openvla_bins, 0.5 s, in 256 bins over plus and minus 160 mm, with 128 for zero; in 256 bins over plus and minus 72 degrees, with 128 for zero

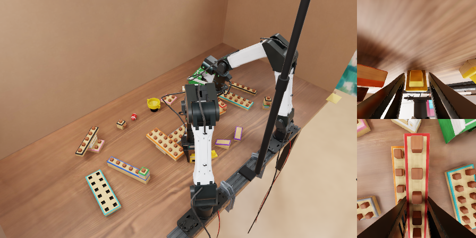R 171 -109 1317, -14 54 83, 82 -40 40, 31. L 65 170 1102, 2 95 32, 100 -3 3, 45. Camera 912, 0 -71 -70

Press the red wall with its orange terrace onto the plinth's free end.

128 129 128 128 128 128 51 128 128 128 128 128 129 50
